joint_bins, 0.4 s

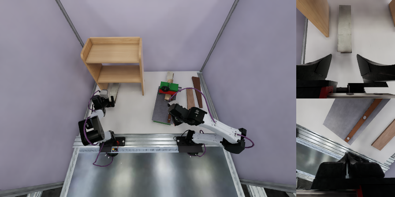R joints 61 54 62 -73 14 33, 103 -162 193, 42 24 -88, 43 -90 -3, 0. L joints 19 77 27 16 21 13, 340 369 73, 86 -7 -51, -8 -100 1, 86. Camera -180 11 964, 52 1 -85, -1 -100 -1

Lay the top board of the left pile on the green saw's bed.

128 128 128 128 128 128 0 116 178 156 147 120 123 255
